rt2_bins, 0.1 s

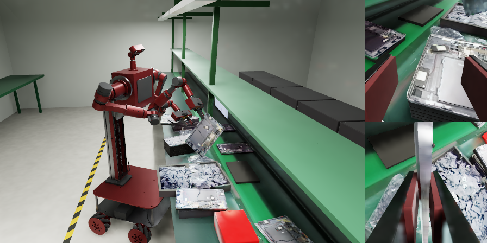R 591 -139 336, 61 -30 -73, -14 -95 27, 8. L 403 127 175, 75 -54 -37, -57 -82 3, 50. Camera 1030 -1740 911, -32 88 -34, 94 34 0

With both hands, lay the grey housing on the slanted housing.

0 126 128 128 128 128 125 255 129 123 130 128 126 126 119
